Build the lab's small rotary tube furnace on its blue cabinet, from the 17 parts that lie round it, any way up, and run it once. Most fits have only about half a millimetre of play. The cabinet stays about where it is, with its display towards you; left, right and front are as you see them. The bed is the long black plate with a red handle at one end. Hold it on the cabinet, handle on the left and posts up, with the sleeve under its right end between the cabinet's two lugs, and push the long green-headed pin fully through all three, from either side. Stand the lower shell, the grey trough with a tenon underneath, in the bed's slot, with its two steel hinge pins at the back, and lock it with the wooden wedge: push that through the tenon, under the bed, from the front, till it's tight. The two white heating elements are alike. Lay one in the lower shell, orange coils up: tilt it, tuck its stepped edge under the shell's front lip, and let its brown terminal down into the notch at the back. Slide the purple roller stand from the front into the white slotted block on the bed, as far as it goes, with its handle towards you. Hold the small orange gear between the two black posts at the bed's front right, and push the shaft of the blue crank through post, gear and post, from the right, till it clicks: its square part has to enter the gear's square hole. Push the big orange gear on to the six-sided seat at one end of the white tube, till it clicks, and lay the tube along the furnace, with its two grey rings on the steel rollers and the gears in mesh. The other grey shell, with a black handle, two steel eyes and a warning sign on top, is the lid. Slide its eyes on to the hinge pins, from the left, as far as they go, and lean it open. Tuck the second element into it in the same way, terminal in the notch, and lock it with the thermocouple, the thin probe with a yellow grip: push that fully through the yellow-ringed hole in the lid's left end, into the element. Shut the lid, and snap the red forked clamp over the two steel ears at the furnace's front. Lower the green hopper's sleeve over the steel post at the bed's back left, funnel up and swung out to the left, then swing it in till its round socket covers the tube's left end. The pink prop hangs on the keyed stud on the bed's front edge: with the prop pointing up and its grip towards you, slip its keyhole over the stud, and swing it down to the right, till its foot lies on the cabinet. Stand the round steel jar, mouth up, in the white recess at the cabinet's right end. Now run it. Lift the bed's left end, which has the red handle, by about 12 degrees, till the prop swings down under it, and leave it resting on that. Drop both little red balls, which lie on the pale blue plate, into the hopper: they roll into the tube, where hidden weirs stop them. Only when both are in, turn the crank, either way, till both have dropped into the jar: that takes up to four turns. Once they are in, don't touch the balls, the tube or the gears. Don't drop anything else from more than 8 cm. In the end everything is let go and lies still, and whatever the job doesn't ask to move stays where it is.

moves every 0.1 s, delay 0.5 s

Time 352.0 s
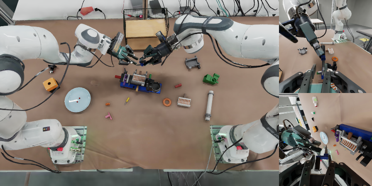C570 R501698369417549472555581481039e617604306 L494700373584548473471498404026e384601309

L493495496
L494495495
L494495495
L494495496
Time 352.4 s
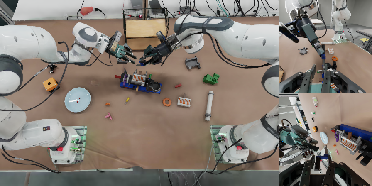C570 R501698369417549472555581481039e617604306 L491699374584548473470498405026e384600308

L494495497
L495497498
L497498499
hold
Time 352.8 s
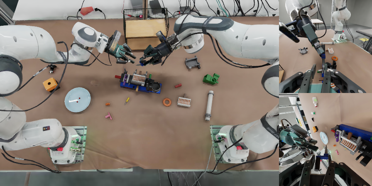C570 R501698369417549472555581481039e617604306 L491698374584548473470498405026e383600307

hold
hold
hold
hold
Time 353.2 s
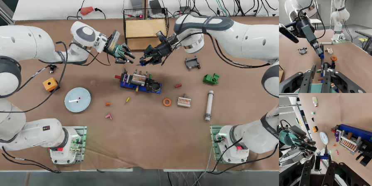C570 R501698369417549472555581481039e617604306 L489697373583548472470498405026e383599306

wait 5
L503502499499499499507
L505504498499499498507
L507507495499499497506
L509509494499498496500
L512509494499498495500
L515509495500498494500
